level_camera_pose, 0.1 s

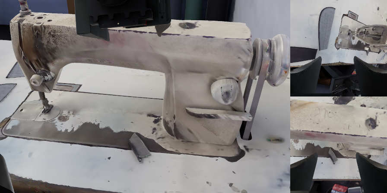R -19 176 437, 17 55 82, 98 -15 -11, 78. L -456 183 501, 40 69 59, 82 -56 9, 65. Camera 421, 0 57 82, 100 -1 0
R495544359517555582598485489078 L386546375540569559582444509065

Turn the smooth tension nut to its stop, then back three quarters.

R499546358514541590597478495073 L393548374544561566571432516065
